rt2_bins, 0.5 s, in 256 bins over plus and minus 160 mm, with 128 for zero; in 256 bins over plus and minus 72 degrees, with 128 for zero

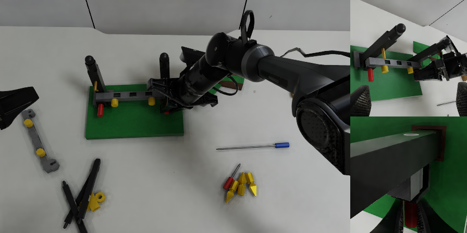R 377 5 49, -1 50 -87, 5 -87 -50, 10. L 275 238 250, 71 -55 -44, -15 -73 67, 69. Camera 11 -14 700, 47 0 -89, 1 -100 0

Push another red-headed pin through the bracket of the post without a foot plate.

0 127 128 127 128 130 129 255 127 127 126 129 129 127 80
